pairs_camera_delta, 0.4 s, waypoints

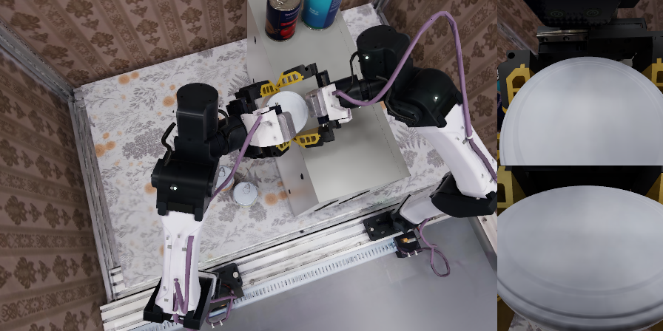R 75 -102 599, -92 23 31, -32 -92 -24, 93. L 57 -94 576, 81 -38 45, 31 92 23, 75. Camera 1006, 0 -24 -97

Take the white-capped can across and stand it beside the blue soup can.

R: position x=-19 y=-4 z=+15 rotation rx=-0.6 ry=+2.0 rz=+1.4 grip=-11 | L: position x=+0 y=+0 z=+0 grip=-41
